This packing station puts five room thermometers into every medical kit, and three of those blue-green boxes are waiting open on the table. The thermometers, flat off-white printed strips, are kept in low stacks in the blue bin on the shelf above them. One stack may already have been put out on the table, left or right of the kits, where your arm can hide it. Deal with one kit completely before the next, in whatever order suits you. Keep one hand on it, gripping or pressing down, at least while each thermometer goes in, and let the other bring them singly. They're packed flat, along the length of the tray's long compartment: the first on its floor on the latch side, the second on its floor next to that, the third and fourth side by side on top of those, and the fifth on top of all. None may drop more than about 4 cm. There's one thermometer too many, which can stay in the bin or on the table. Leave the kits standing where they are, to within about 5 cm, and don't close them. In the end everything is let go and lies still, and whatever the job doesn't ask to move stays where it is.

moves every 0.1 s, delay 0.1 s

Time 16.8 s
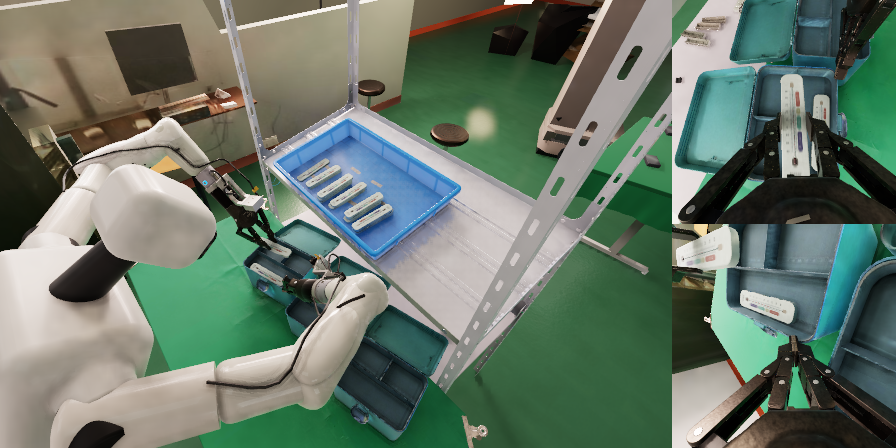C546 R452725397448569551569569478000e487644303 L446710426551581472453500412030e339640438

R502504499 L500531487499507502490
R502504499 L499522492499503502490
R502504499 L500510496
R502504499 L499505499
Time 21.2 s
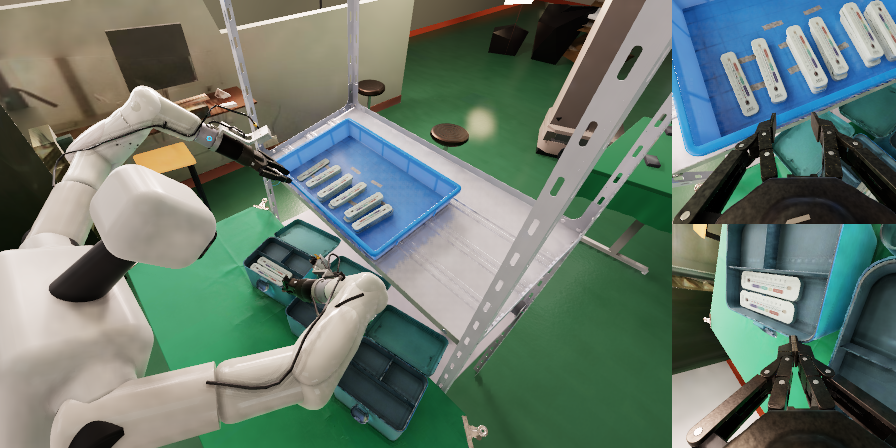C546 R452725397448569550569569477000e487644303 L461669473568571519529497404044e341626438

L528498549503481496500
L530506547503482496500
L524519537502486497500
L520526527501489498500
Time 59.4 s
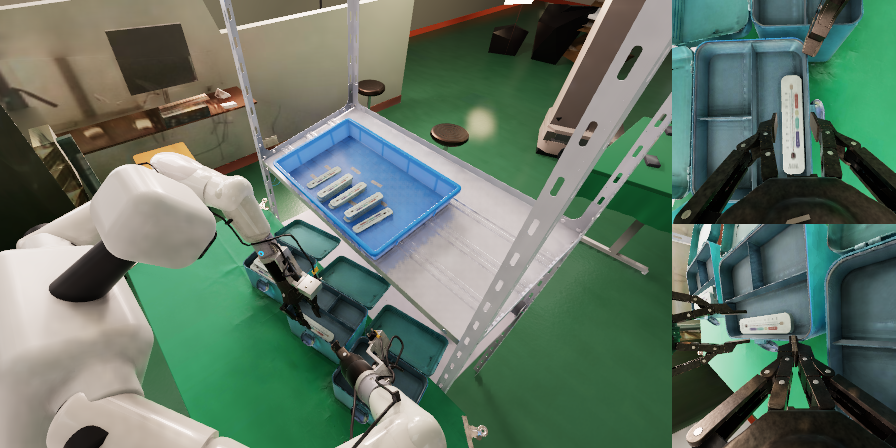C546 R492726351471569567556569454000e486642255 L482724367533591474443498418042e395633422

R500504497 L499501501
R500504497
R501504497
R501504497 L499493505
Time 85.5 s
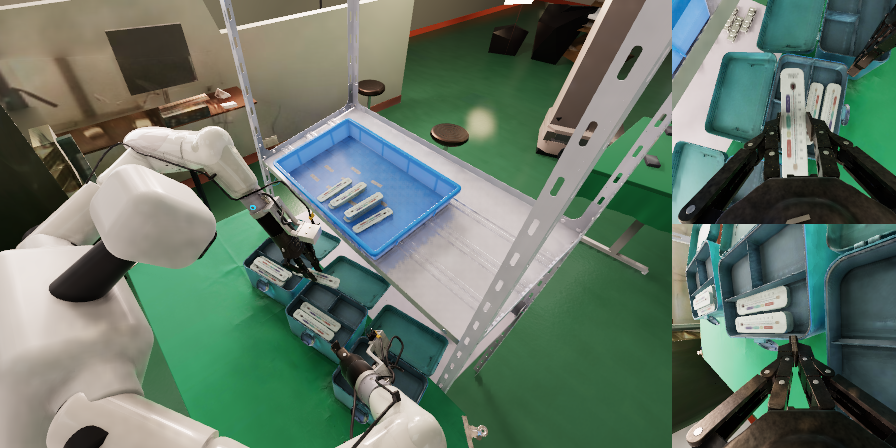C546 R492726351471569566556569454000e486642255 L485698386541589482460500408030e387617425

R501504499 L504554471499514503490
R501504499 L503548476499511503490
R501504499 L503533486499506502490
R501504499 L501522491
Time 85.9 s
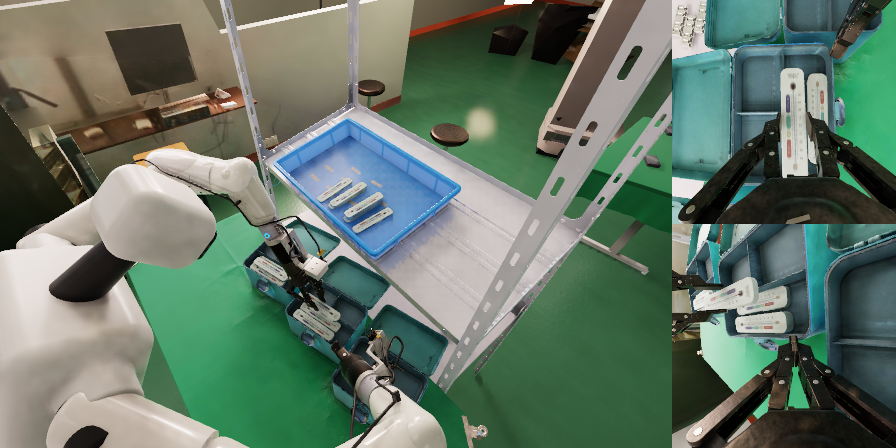C546 R492726351471569566556569454000e486642255 L486718376534591475443498418030e394630422

R501504499 L502509497
R501504499 L500503499
R501504499
R501504499
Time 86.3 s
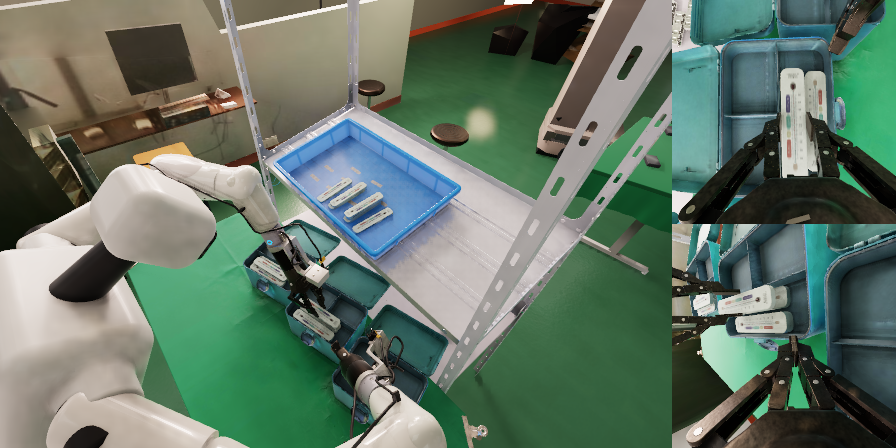C546 R492726351471569566556569454000e486642255 L486722374533591474443497418030e396633422

R501504499
R501504499
R501504499
R501504499
R501504499
R501504499
R501504499
R501504499
R501504499
R501504499 L500502500
R501504499 L500504500
R501504499 L499506500
R501504499 L499508499
R501504499 L499507499
R501504499 L499505500
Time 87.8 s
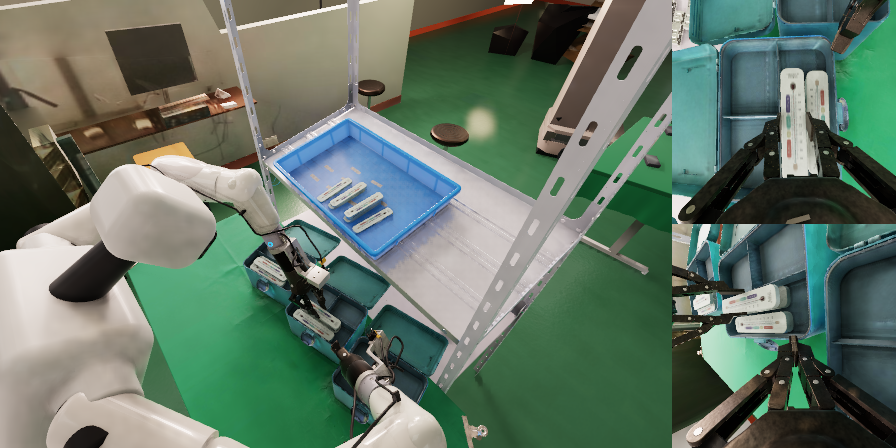C546 R492726351471569566556569454000e486642255 L487724374533591474443497418030e396634422

R501504499 L499502500500501500515
R501504499 L499501500500501500515
R501504499 L499501500500500500511
R501504499
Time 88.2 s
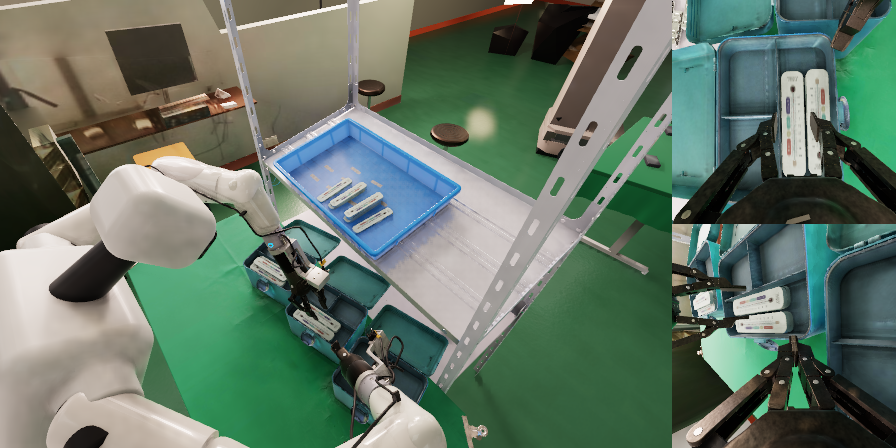C546 R492726351471569566556569454000e486642255 L487725374533591474442498419042e396635422

R501504499
R501504499
R501504499
R501504499 L499492503500499500500
R501504499 L499483507500498500500
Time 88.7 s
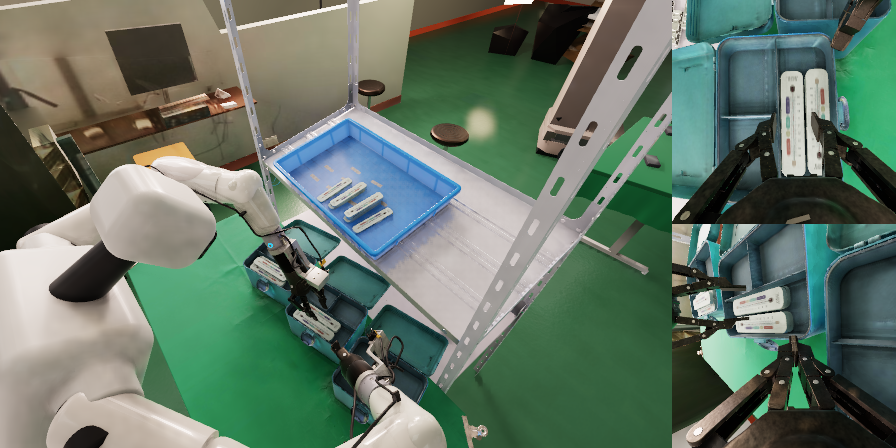C546 R492726351471569566556569454000e486642255 L486725374533591474442498418044e395634422

R501504499 L500469518500492499500
R501504499 L499460527500486498500
R501504499 L499452539501484497500
R501504499 L499448547501482497500
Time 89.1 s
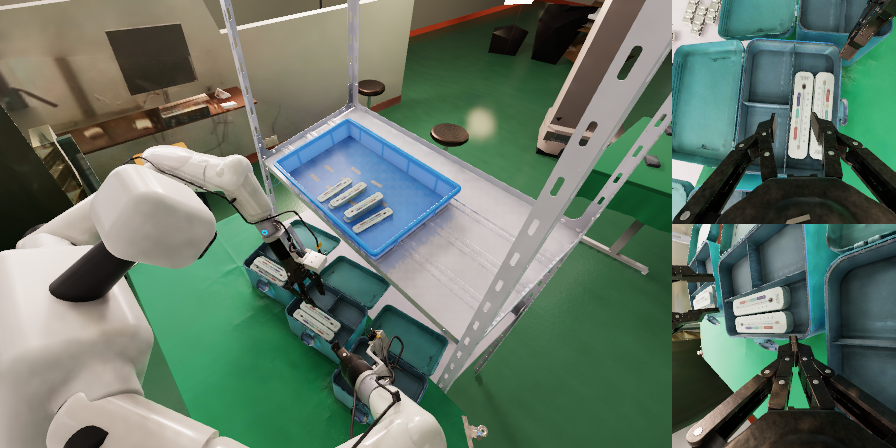C546 R492726351471569566556569454000e486642255 L485713382537590478455497411044e391627424

R501504499 L499447550501481496500
R501504499 L499448549501481496500
R500502500 L499451551501480496500
R500500500 L501452551501480495500
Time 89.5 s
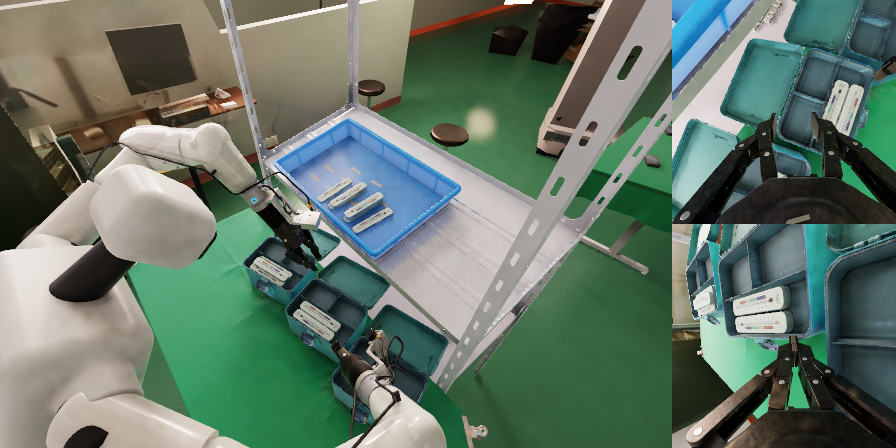C546 R492726351471569566556569453000e486641255 L485693401545589490482499402044e382615427

L502455554502480495500
L503458557502480495500
L505464559501481496500
L506469560501480496500
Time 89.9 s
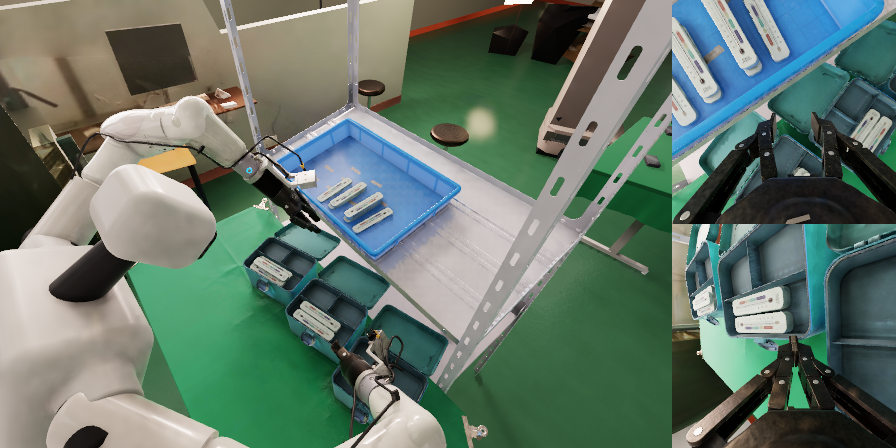C546 R492726351471569566556568453000e486641255 L486676424552586506511500401044e377606426

L509478561501480496500
L513484561501482497500
L514497561500481497500
L516506557500481497500
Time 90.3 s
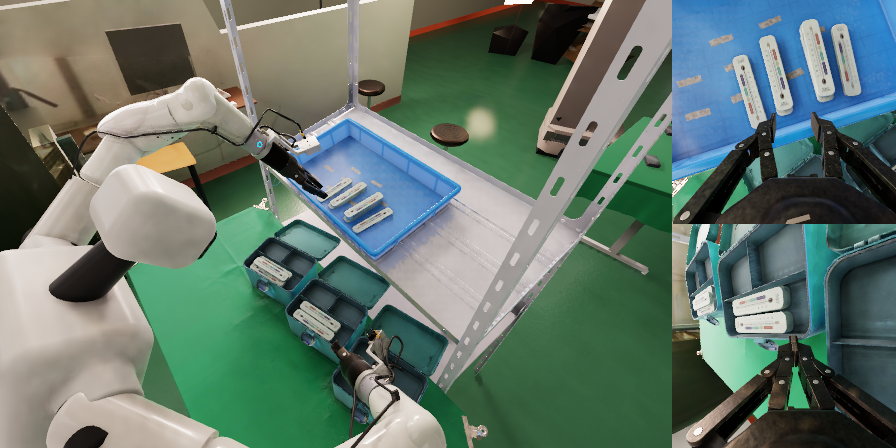C546 R492726351471569566556568453000e486641255 L488668448552583520536499407044e380602423

L514518546500485498500
L512523535500488498500
L507523518500493499500
L504519506
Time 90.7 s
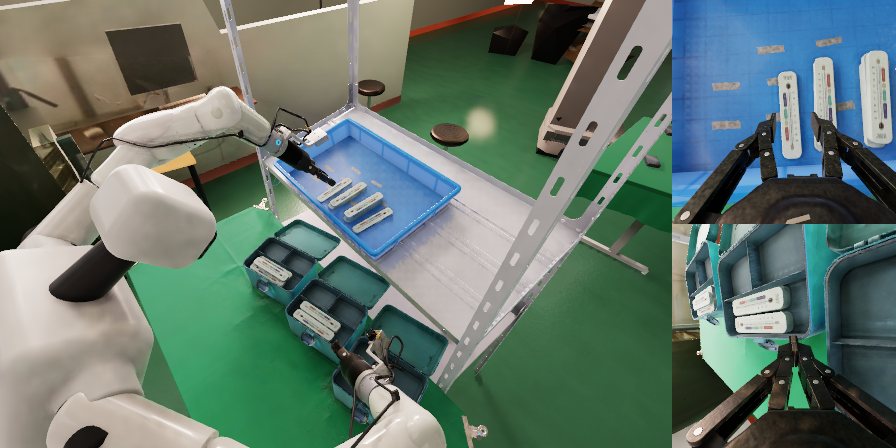C546 R492726351471569566556568453000e486641255 L494674470549581532559497419044e389607420

L503509500
L500503501
hold
hold
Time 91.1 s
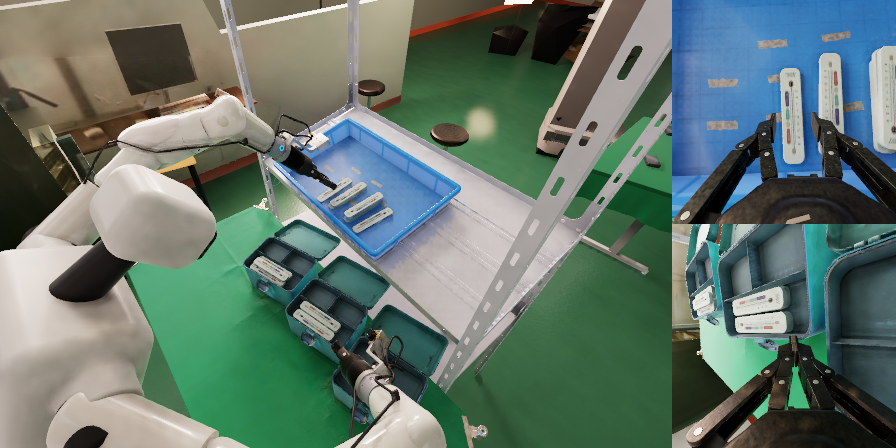C546 R492726351471569566556568453000e486641255 L495677470549581533559497419044e390609421

hold
L501502502
L503505503
L504510504500499500500
L506512503
L507513502
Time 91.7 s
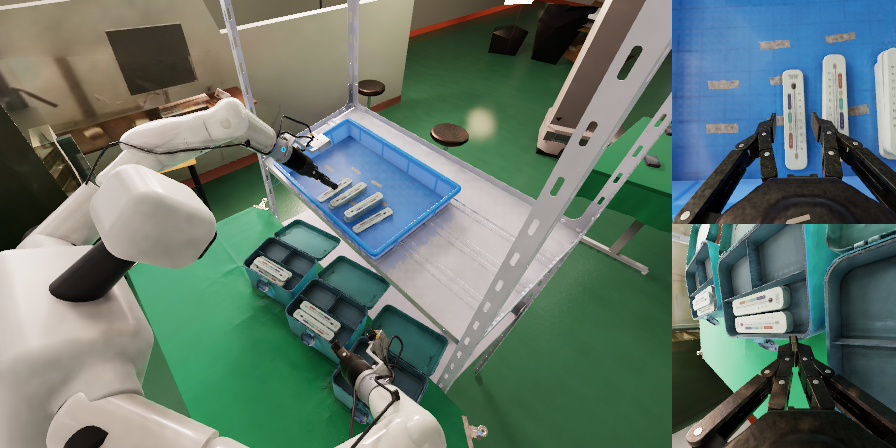C546 R492726351471569566556568453000e486641255 L496680472549580533560497420044e390611421

L506512502500499500500
L504510501
L503508500
L502505500
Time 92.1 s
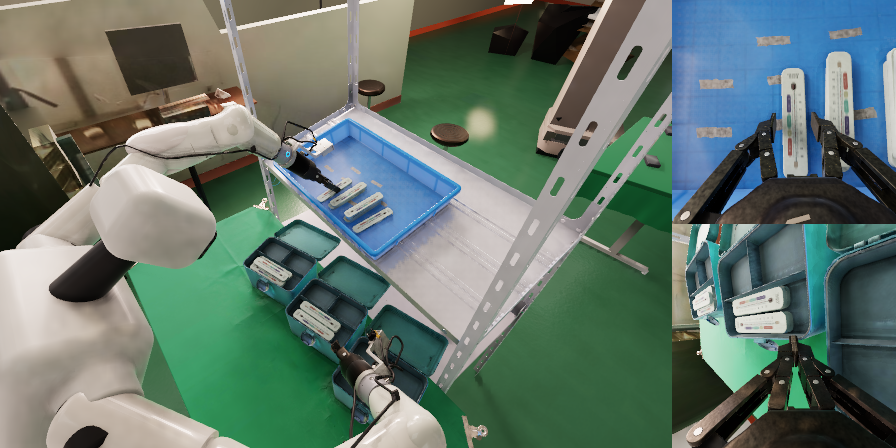C546 R492726351471569566556568453000e486641255 L498684473549580534561497420044e392613420

L501503500
hold
hold
L501500499500500501477
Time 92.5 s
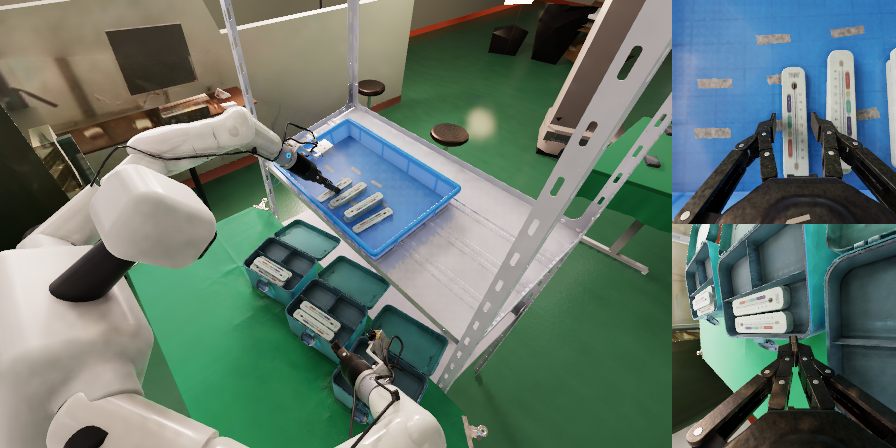C546 R492726351471569566556568453000e486641255 L498685473549580534561497421044e393614420

L501500499500500501477
L501500497500500500485
L500500499500500500491
L499500502500500500491
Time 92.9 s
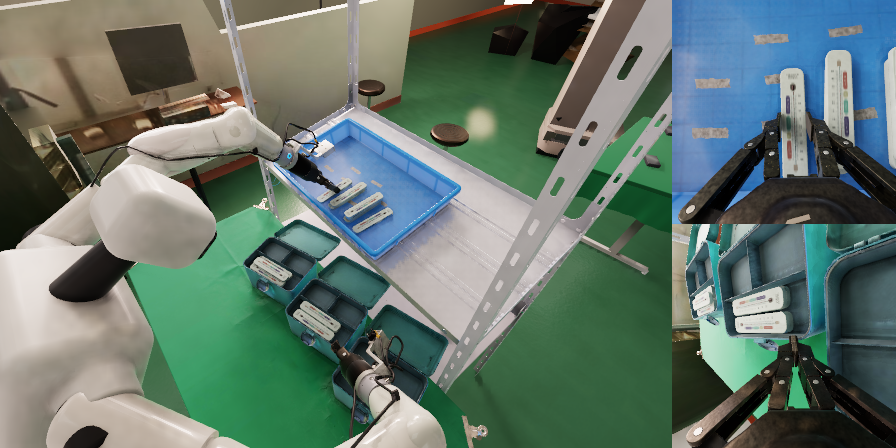C546 R492726351471569566556568453000e486641255 L498685472549581534561497421030e393614419

L499500501500500500491
L500491499
L500483499500502500490
L508467493500507500490
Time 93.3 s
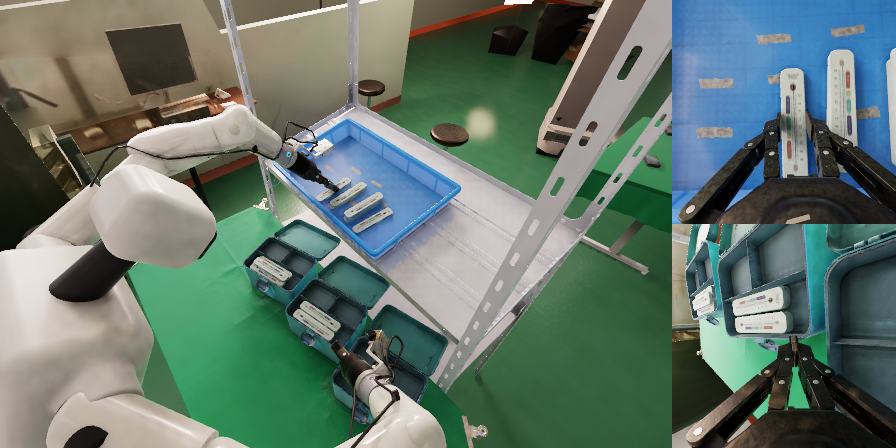C546 R492726351471569566556568453000e486641255 L497683473548581534560497420030e394613419

L513457489501510500490
L512459465500512500490
L505467448499515503490
L495476441499517504490
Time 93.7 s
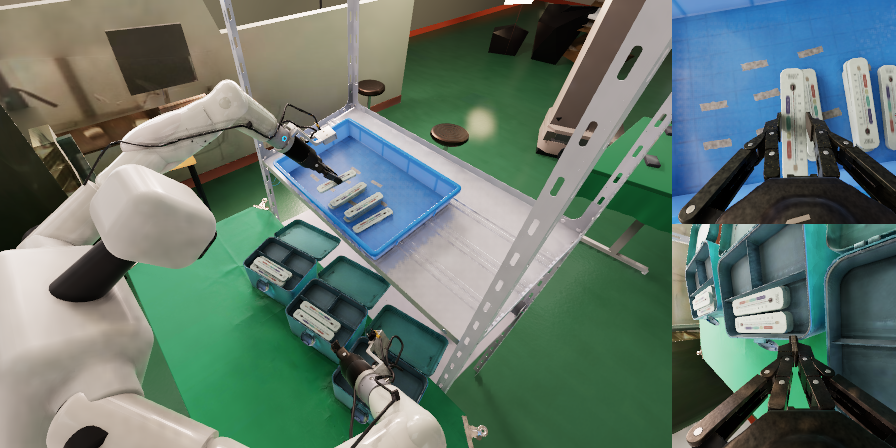C546 R492726351471569566556568453000e486641255 L500669464552581526546499411030e394606415

L487483440499516504490
L481492441500516503490
L479496443500516503490
L479504446500515503490
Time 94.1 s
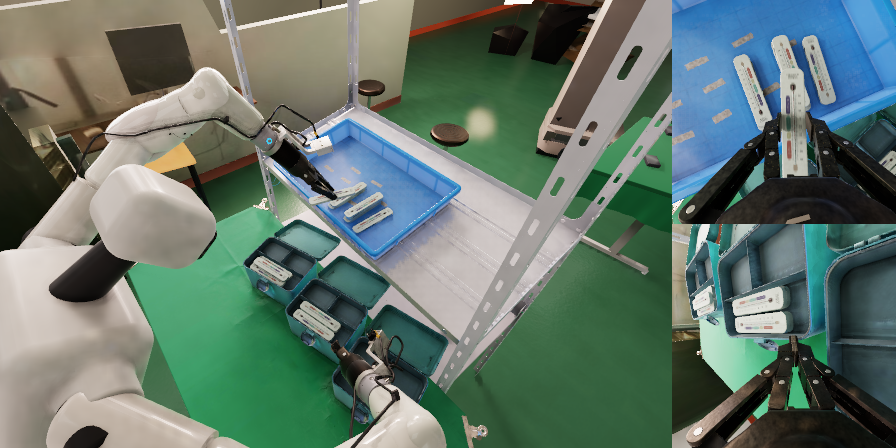C546 R492726351471569566556568453000e486641255 L495664438552584512523500403030e388600417

L481508444500515502490
L482518444500516502490
R500502500 L485523447500516503490
R500502499 L488532449500516503490e498509506
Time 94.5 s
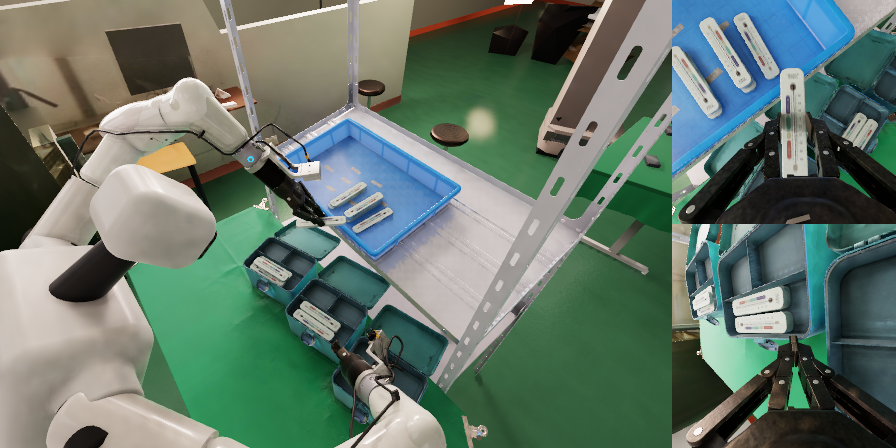C546 R492726351471569566556568453000e486641255 L489668416551586502503501400030e381601421

R500503499 L491537449499516503490e502513505
R501504499 L492543454499516504490
R501504499 L495546456499516504490
R501504499 L496551457499517505490
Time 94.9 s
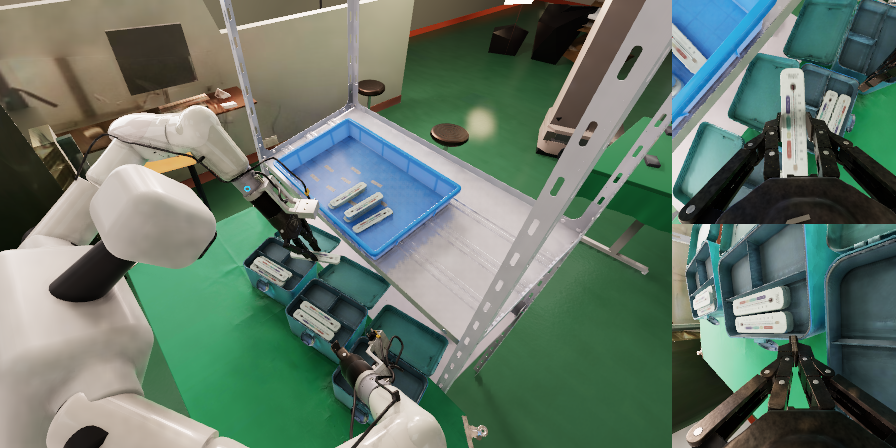C546 R492726351471569566556568454000e486641255 L485684394545589489476500403030e383608424

R501504499 L497553459499517504490
R501504499 L498556462499515503490
R501504499 L498558464500515503490
R501504499 L499552471500513502490
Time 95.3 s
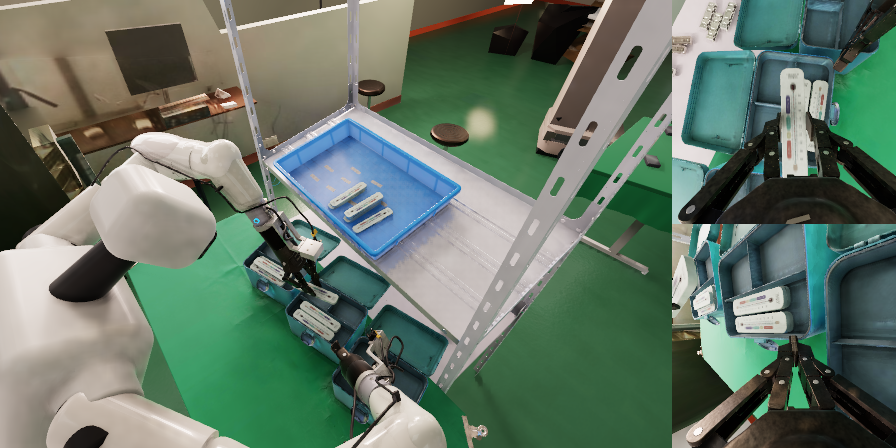C546 R492726351471569566556569454000e486642255 L484706379537590479454498411030e390620424

R501504499 L500545478500511501490
R501504499 L500531488500506501490
R501504499 L499521493
R501504499 L501509497
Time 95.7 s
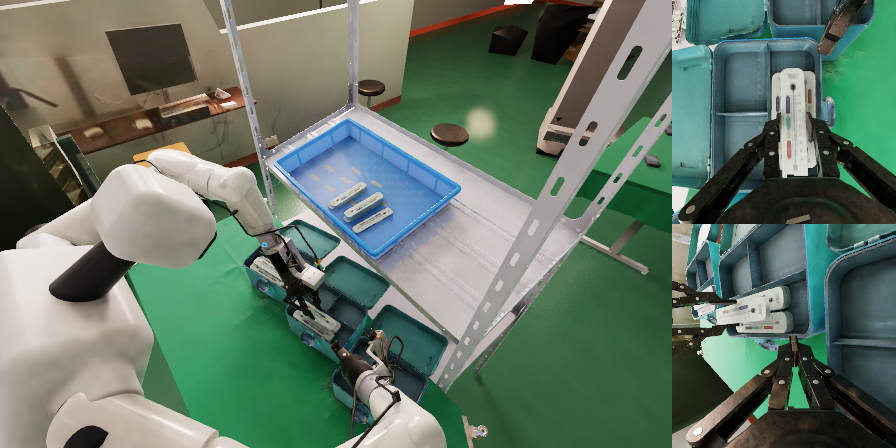C546 R492726351471569566556569454000e486642255 L484721372533591475444498418030e395630422

R501504499 L500503498
R501504499
R501504499
R501504499
R501504499
R501504499
R501504499
R501504499
R501504499
R501504499
R501504499
R501504499
R501504499 L500504499
R501504499 L501507499500501500490
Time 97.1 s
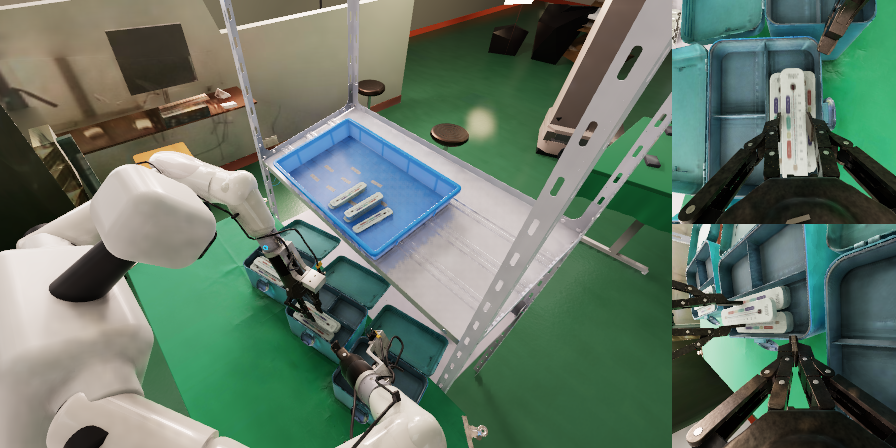C546 R492726351471569566556569454000e486642255 L484723371533591475443498418030e395632422

R501504499 L498508499
R501504499 L498506500
R501504499 L499504500500500500515
R501504499 L499503500500500500515
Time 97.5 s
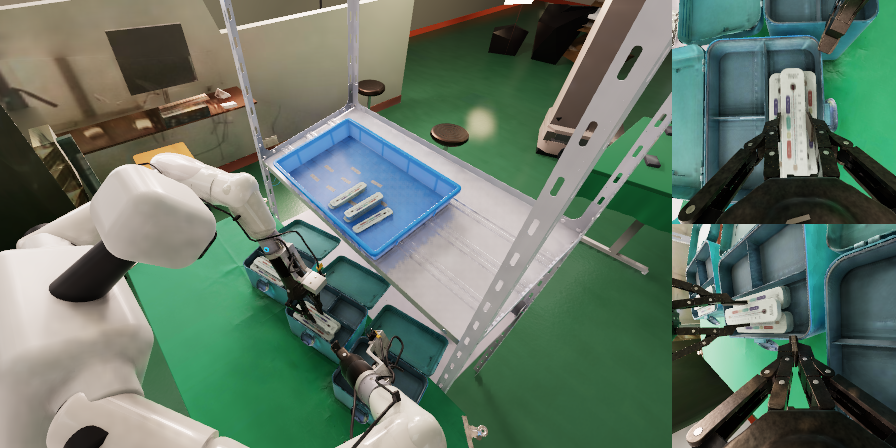C546 R492726351471569566556569454000e486642255 L485725371533591475443498418032e395633422

R501504499 L498502500500500500511
R501504499 L498502501
R501504499 L498502501
R501504499 L498502501
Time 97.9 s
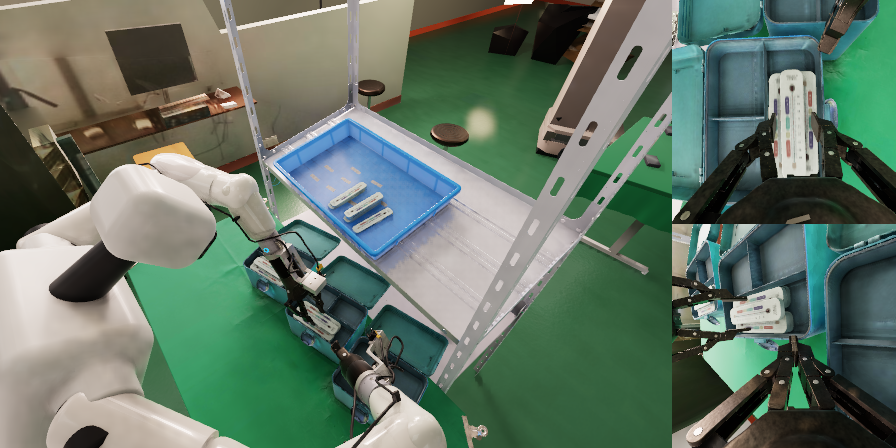C546 R492726351471569566556569454000e486642255 L484725370533591475443498418044e395633422

R501504499
R501504499 L500493503500499500500
R501504499 L501485506
R501504499 L503472515499494499500
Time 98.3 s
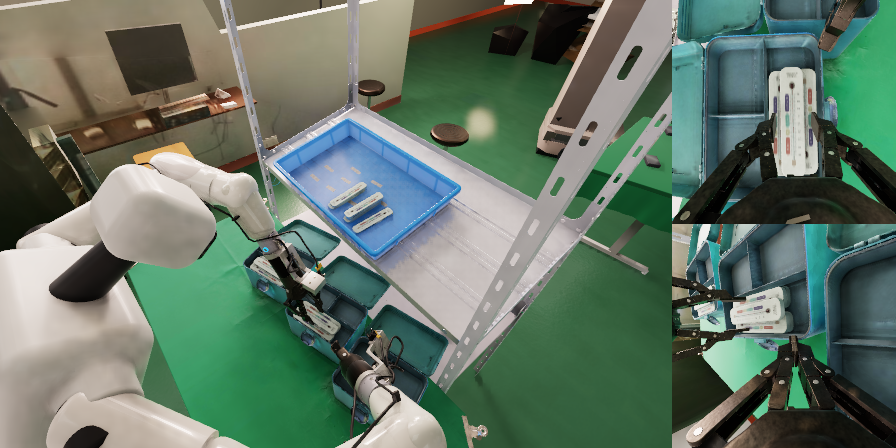C546 R492726351471569566556569454000e486641255 L484724371533591475443498418044e394632422

R501504499 L504464524499489499500
R499496498499498499500 L505457533499486498500
R497489498499496497500 L506454537500484497500
R493480500500489493514 L506453540500483496500
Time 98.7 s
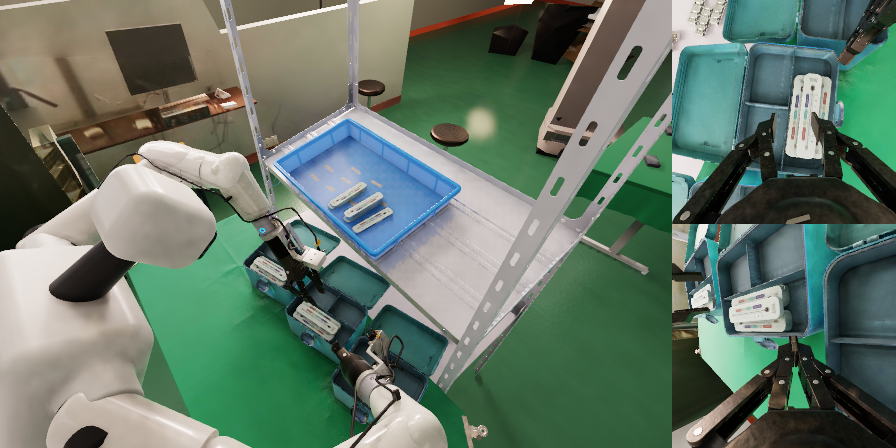C546 R491726350471570565558567453000e487640256 L485710381538590479458496409044e390624424

R491473503501483491508 L507453540501484496500
R488470504501478489516 L506455542501483496500
R486469503501475487511 L507456542501483495500
R486468503501475487520 L507458543502483495500
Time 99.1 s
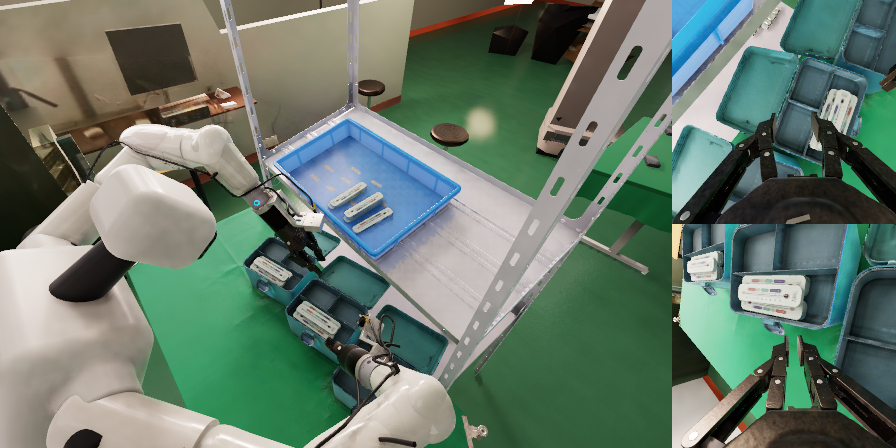C546 R488717347466576556577556471014e488633261 L488692397546588490482498402044e384613425

R486469502500475487515 L507460543502482495500
R487468502500475486521e501466522 L508462545502482494500
R489468501501474486514e499463522 L508465546503483493500
R494467500501475487509 L508470548503483493500
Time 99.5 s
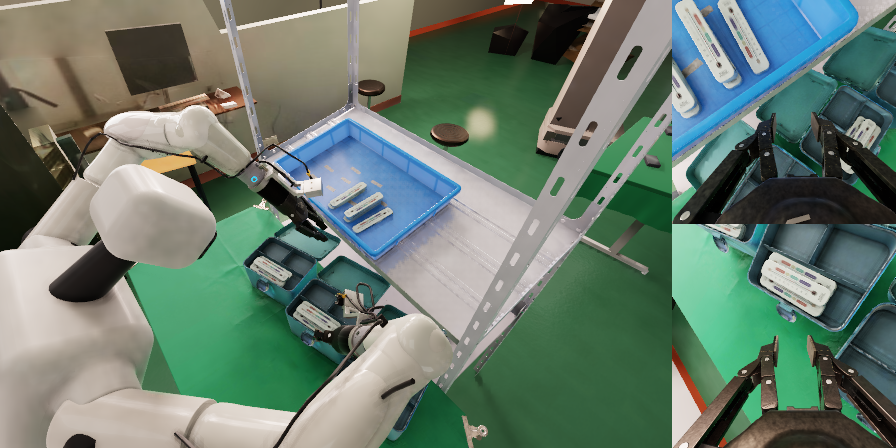C546 R484707345465584542593538502038e489621270 L491676415554584504508500400044e380605424

R498467499500475487500 L510473548503483492500
R506471498500475487500 L512480551502483492500
R513475497500476487500 L513486551503483492500
R520485495499477487500 L514497552503483492500
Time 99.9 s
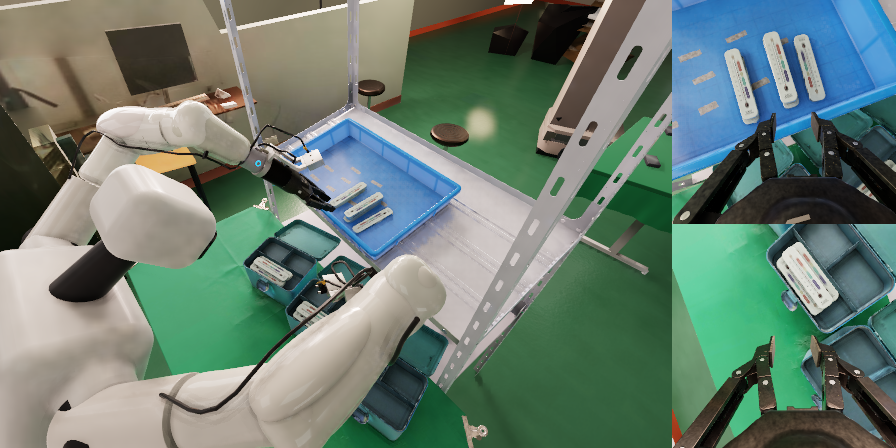C546 R487697341469591529591519537044e486604281 L495667436560577522535500406044e379603424

R522494495499477487500 L515505548503485492500e512519503
R517506497499480489500 L512517538502487494500e514524504
R510513499500483491500 L510525528501490497500
R504514500501489495500 L507523512500495499500
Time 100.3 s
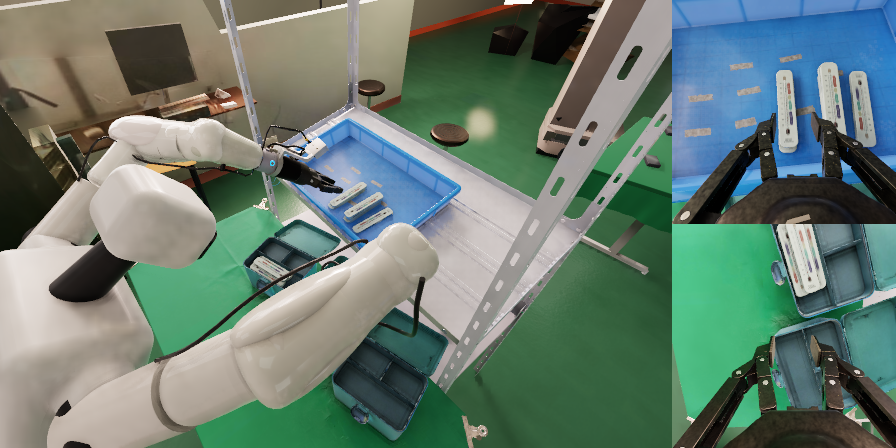C546 R498698336480596519577504564044e481596290 L500670456561570538555498416044e383608424

R500512502501495498500 L503517503
R497506504 L502508499
R495500504 L500503500
R496498504
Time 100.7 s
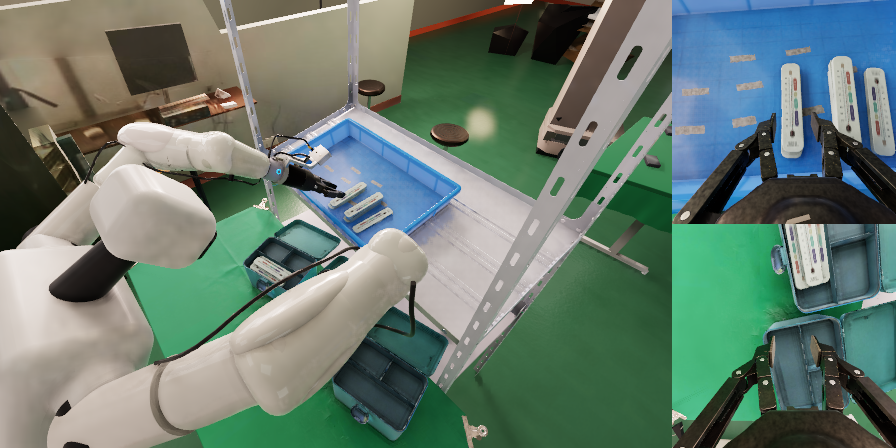C546 R499703335482597517572501569044e481595289 L501675457560570540557497418044e385612425

R496498504
R496498504
R496498504
R496498504
R497499503
R498499501
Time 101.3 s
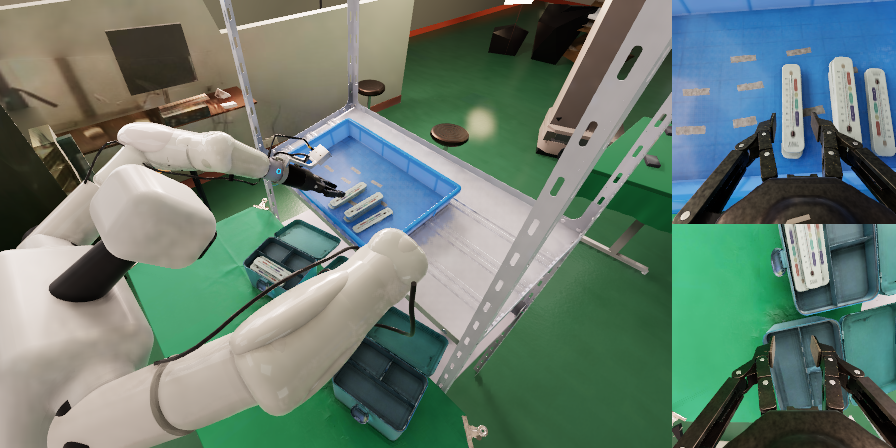C546 R499702336482597518572501569044e481595289 L501675458560569540557497418044e385612425

hold
hold
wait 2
L502503501
L503505502
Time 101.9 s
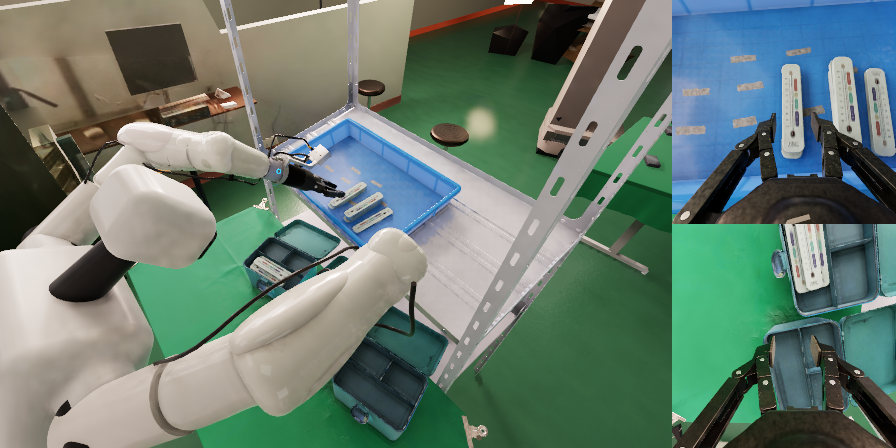C546 R498702336482597518572501569044e481595289 L501675458560569540557497418044e385612425

L504510503
L506513503
L506514503
L505513503
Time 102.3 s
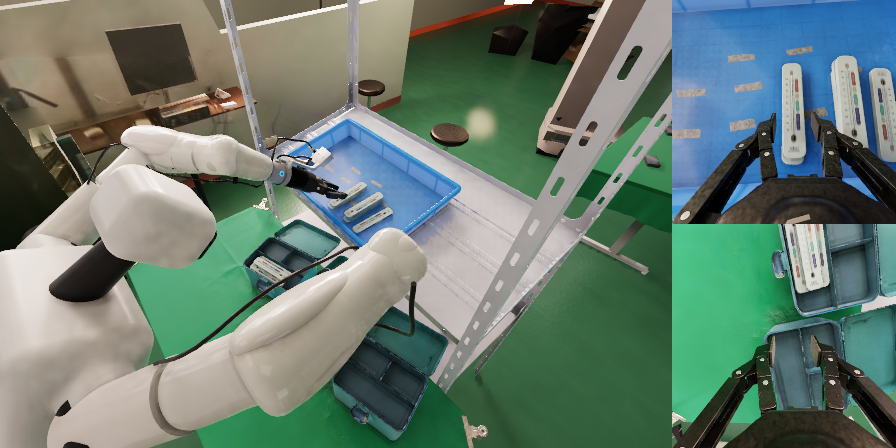C546 R498702336482597518572501569044e481595289 L503678459560569540557497418044e386614425

L504510502
L503508501
L502505500
L501503499
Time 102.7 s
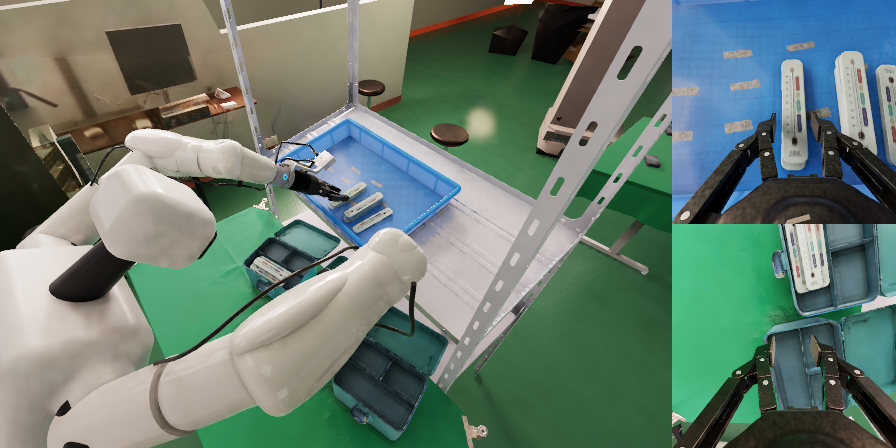C546 R498702336482597518572501569044e481595289 L504682460560569540557497418044e387617425

hold
hold
L500501500500500500477
L500501500500500500477
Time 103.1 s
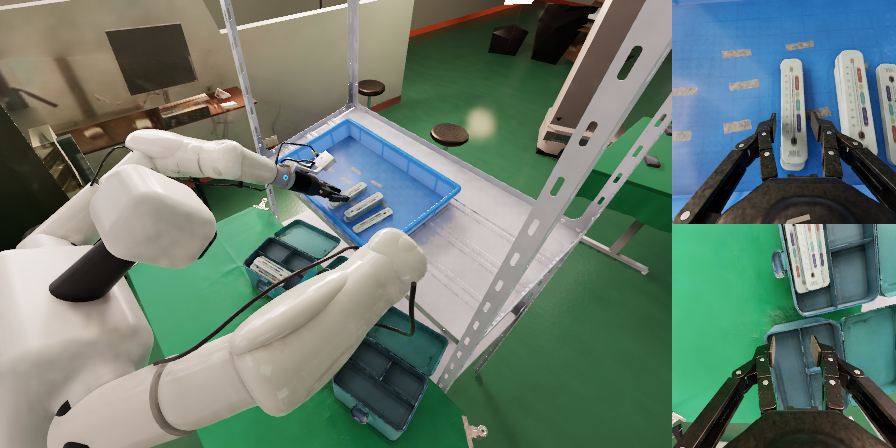C546 R498702336482597518572501569044e481595289 L505682460560569540557497418040e388617425

L500501499500500500485
L500501499500500500491
L500501500500500500491
L500501500500500500491
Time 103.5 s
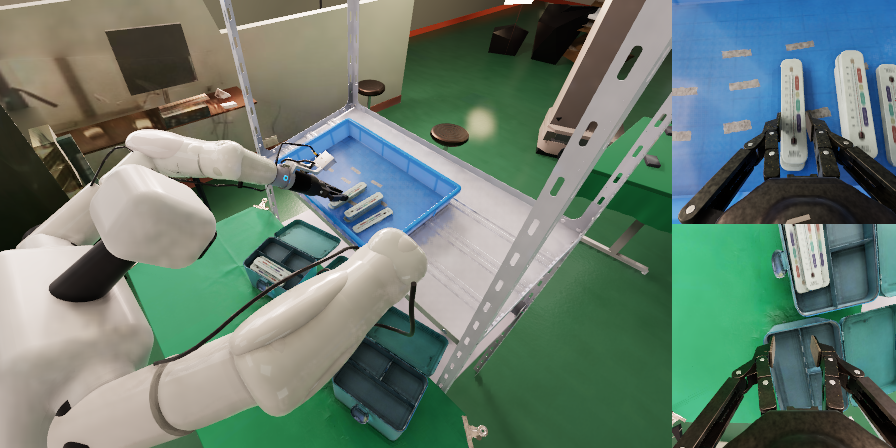C546 R498702336482597518572501569044e481595289 L505682460560569540557497418030e387617425

L498493498500501500490
L497484496500502500490
L494467491500507501490
L492456485500512501490
L483453477499514500490e469484510
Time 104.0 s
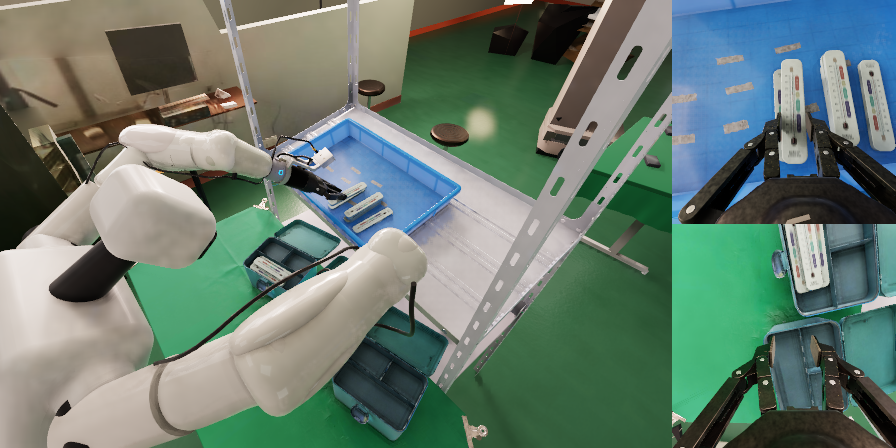C546 R498702336482597518572501569044e481595289 L503675455562571534549499413030e384613426

L473459468499515501490e466486511
L463476465497516504490
L458487465496517505490
L458499464495518505490
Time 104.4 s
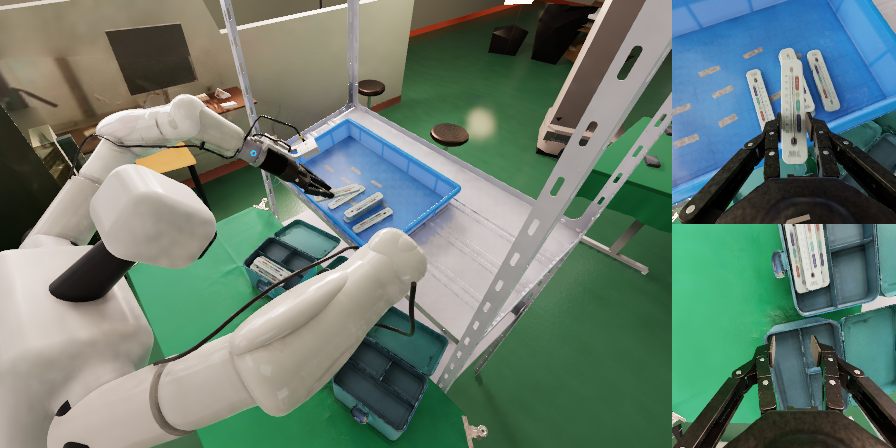C546 R498702336482597518572501569044e481595289 L492663440565575516525500403030e371608429

L460507463495518505490
L466516460495518505490
L472522457495519505490
L480528454495519504490
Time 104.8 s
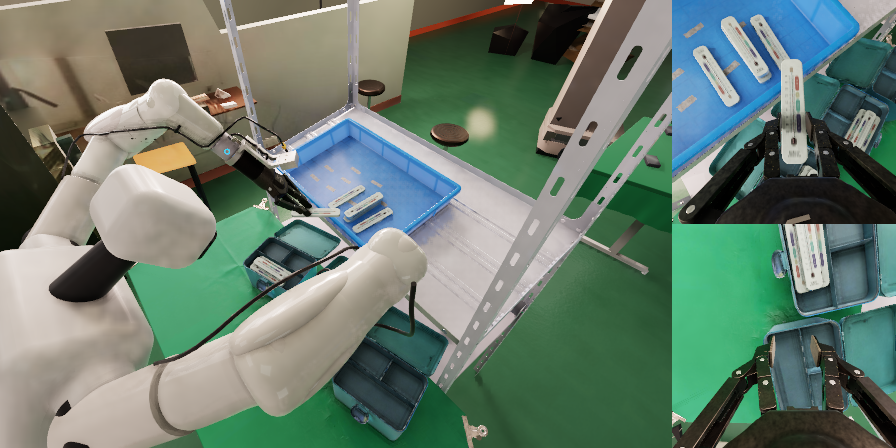C546 R498702336482597518572501569044e481595289 L479666425561579497499496400030e362610433

L486530453496518503490
L492534450497519502490
L498534449497519501490
L504535447497518501490
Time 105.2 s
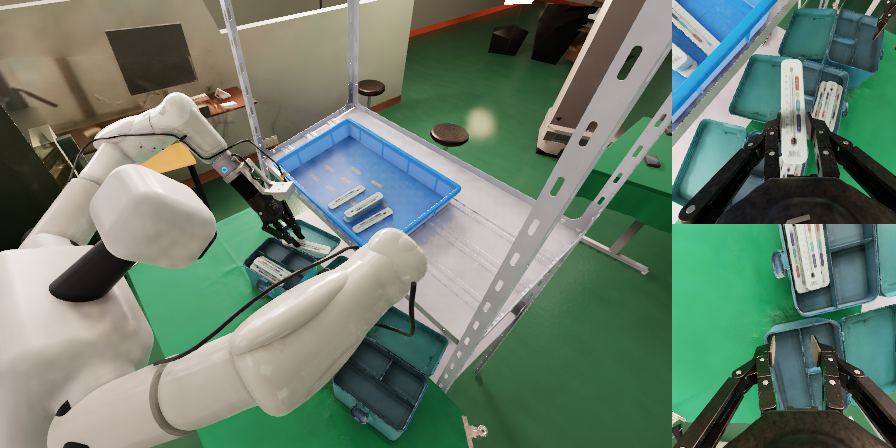C546 R498702336482597518572501569044e481595289 L472680403552582474467491406030e364619435

L507535445498518500490
L512535444499517499490
L514535444500516499490
L518535444502516498490
